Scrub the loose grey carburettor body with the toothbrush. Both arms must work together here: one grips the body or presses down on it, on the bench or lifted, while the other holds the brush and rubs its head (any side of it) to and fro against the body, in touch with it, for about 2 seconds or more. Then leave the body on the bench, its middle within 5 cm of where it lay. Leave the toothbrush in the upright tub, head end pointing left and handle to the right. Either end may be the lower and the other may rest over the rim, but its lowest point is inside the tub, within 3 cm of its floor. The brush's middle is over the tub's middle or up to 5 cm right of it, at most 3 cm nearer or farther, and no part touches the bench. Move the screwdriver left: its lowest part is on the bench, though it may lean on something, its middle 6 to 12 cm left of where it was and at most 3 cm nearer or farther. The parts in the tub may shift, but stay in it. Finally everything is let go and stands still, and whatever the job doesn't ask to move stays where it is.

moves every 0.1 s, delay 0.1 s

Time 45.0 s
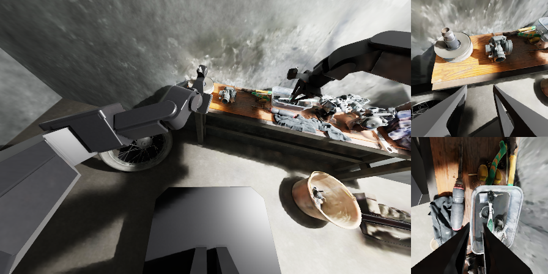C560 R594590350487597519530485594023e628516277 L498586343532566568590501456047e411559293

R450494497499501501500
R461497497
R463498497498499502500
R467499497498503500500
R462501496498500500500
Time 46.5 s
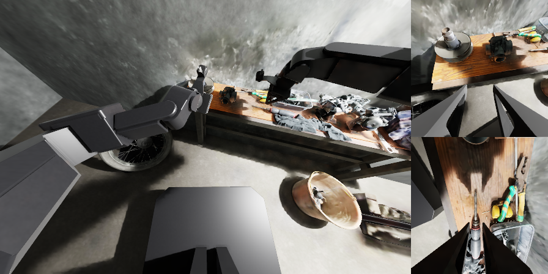C560 R568593349491598516539488591023e621521286 L498586343532566568590501456047e411559293

R494506501
R496503502
R497501502
R497500502
R497500501
R497500501
R497500501
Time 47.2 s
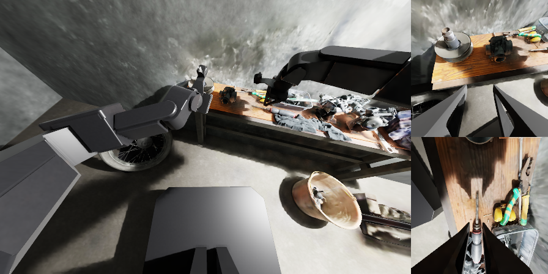C560 R567595348491598516539489592023e620522287 L498586343532566568590501456047e411559293

R498500501
hold
hold
hold
R500504501
R500509502
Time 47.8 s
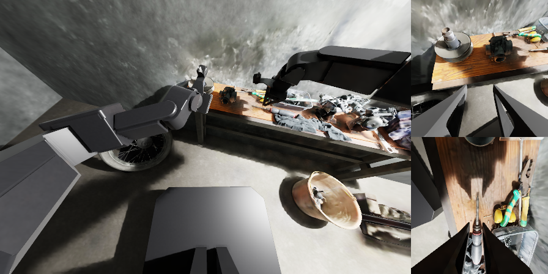C560 R566595349491598516538489592023e620522287 L498586343532566568590501456047e411559293

R500515502
R500517500
R500515500
R500510501
R499508501
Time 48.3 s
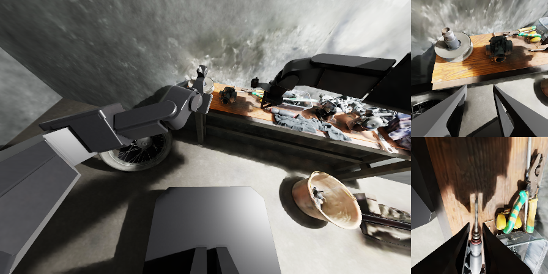C560 R566601350491598516539489592023e618525288 L498586343532566568590501456047e411559293

R499508500
R499509500
R500507500
R499506500
R499506500
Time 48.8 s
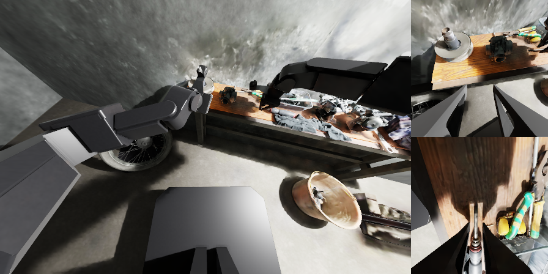C560 R566604350491598516539489592023e617526289 L498586343532566568590501456047e411559293

R500505499
R500503499
hold
hold
R500501500499499500477
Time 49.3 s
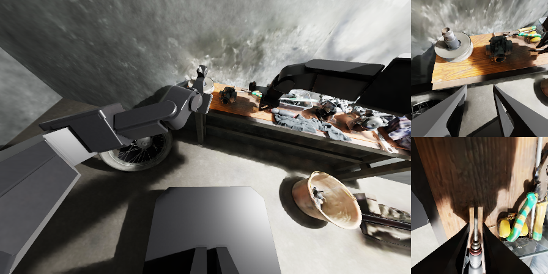C560 R566606350491598516539489592023e617527290 L498586343532566568590501456047e411559293

R500501500499499500477
R499500501500500500491
R499500500500500500494
R499500499500500500494
R499500499500499500494
R498500499
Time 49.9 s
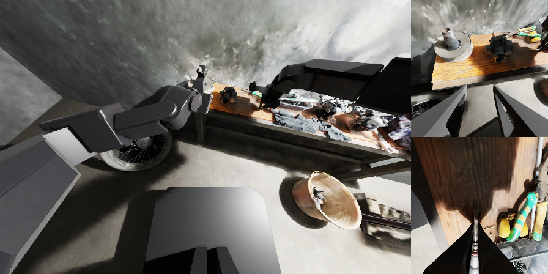C560 R566606351491598516538489592006e617527290 L498586343532566568590501456047e411559293

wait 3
R499498501
R498496501
R493492502500497500494
R489488503500495500494
R479487506501493501494
R471486508502491501494
R469489507502490501494
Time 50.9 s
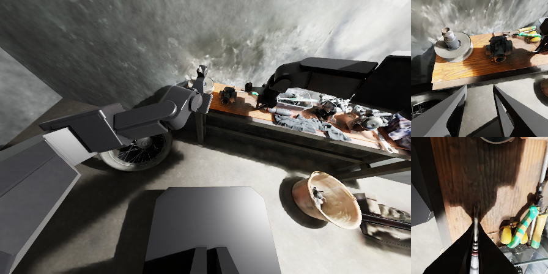C560 R560605350490599513530490595006e614527292 L498586343532566568590501456047e411559293

R473491506501492500494
R483492507502495499494
R491492508502497500494
R493493507502497500494
R494495507502498500494
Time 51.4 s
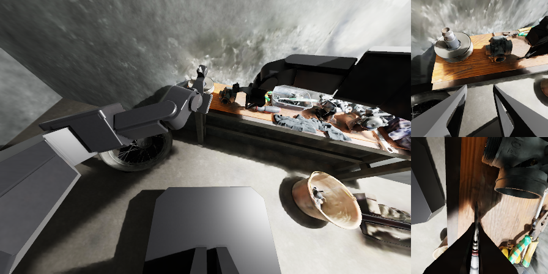C560 R548604349488599511517491598006e607527297 L498586343532566568590501456047e411559293

R493495507502498500494
R494495507502498500494
R498498507
R501500506e499505500
R503502505e500506499
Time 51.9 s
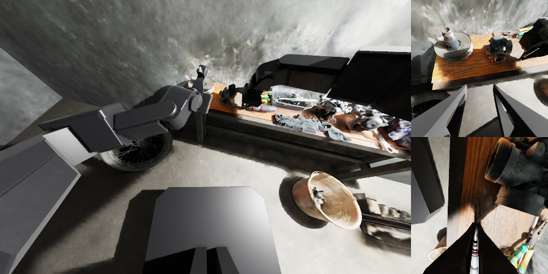C560 R544605350487598512512490599006e605527299 L498586343532566568590501456047e411559293

R502502503
R502501504
R501499504
R501499504
R501499504
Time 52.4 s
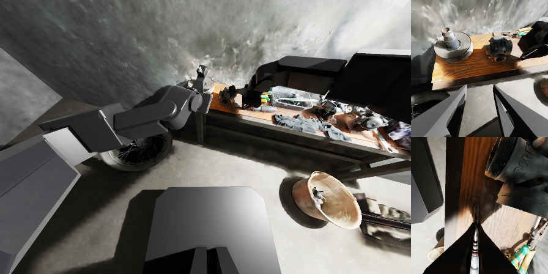C560 R545606350488599512512489599006e605528299 L498586343532566568590501456047e411559293

R501499504
R501499504500501500514
R501499502500501500514
R500499501500501500512
hold
hold
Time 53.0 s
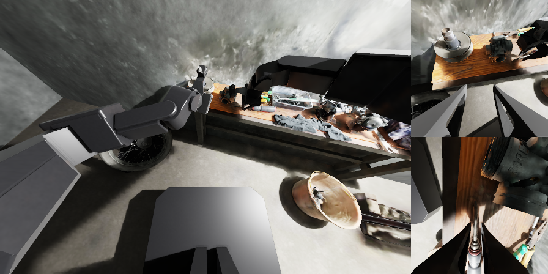C560 R545606351488598512513489599018e605529299 L498586343532566568590501456047e411559293

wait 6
R501495500
R502490499
R503478498
R505467497
R516459500
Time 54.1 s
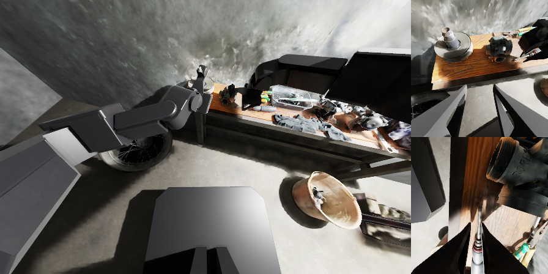C560 R544603349489599510513491599019e606528299 L498586343532566568590501456047e411559293

R524460499
R532469496
R535474494
R530480495
R530479496502501501540e521493480
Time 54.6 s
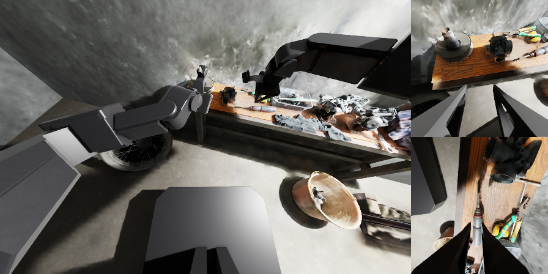C560 R556589347488599511513490599019e615520292 L498586343532566568590501456047e411559293

R531478494501500501540e521493479
R532481495501501501536
R530484496501502500517
R523483498501501500507
R520484498
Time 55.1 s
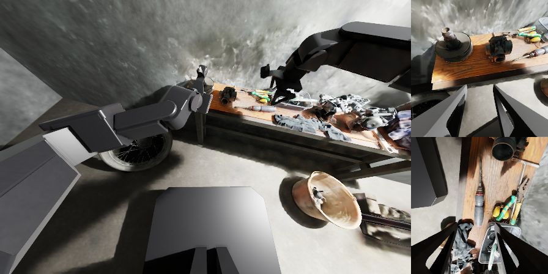C560 R568583344488599511512491599068e622517284 L498586343532566568590501456047e411559293

R518486499
R517488499
R514489500
R513490500
R513490500
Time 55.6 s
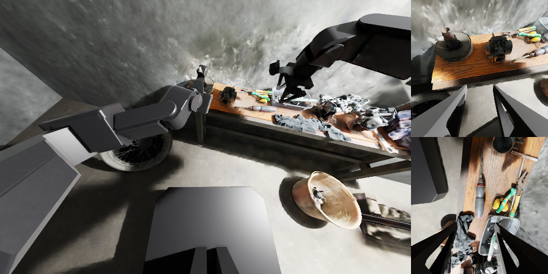C560 R573580343488599511511491599068e625515281 L498586343532566568590501456047e411559293

R514489500
R514490500
R512490501502502501500
R509492501
R508493502
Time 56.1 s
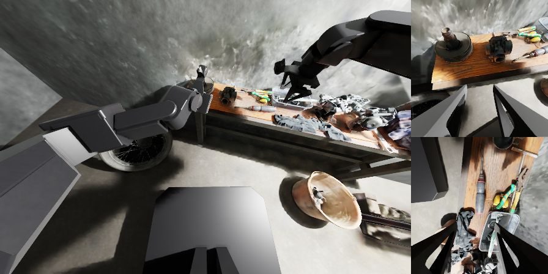C560 R576579342488599511512490599068e626514279 L498586343532566568590501456047e411559293

R507494502
R507493502
R507494502
R506495501
R503498501
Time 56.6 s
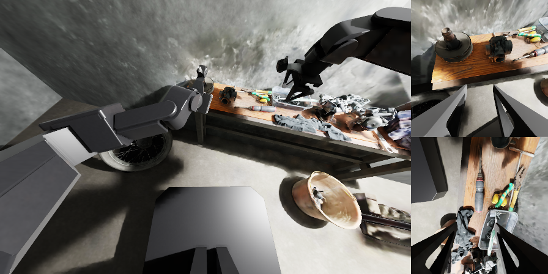C560 R577577342487598512512489599068e627514278 L498586343532566568590501456047e411559293

hold
hold
hold
hold
hold
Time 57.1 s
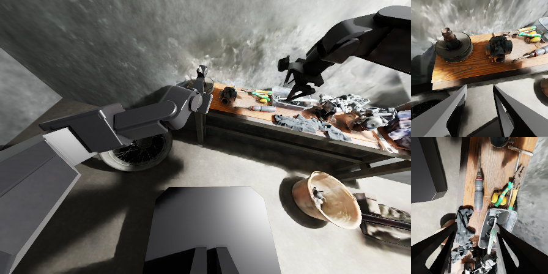C560 R577577342488598513513489599068e627514278 L498586343532566568590501456047e411559293

hold
hold
hold
hold
hold
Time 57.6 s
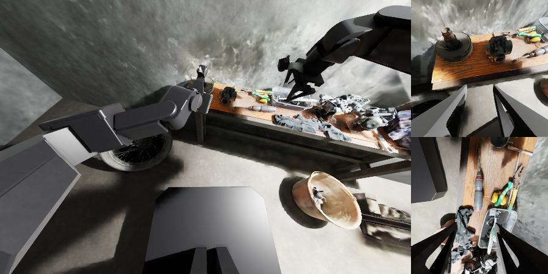C560 R577577342488598513513489599068e627514278 L498586343532566568590501456047e411559293

hold
hold
hold
hold
hold
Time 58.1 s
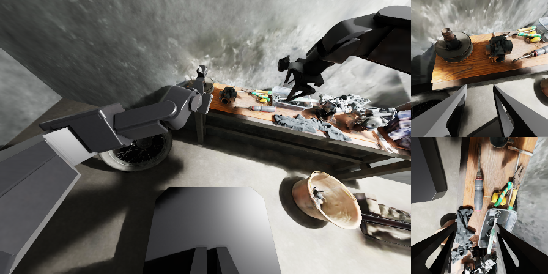C560 R577577342487598513513489599068e627514278 L498586343532566568590501456047e411559293

done
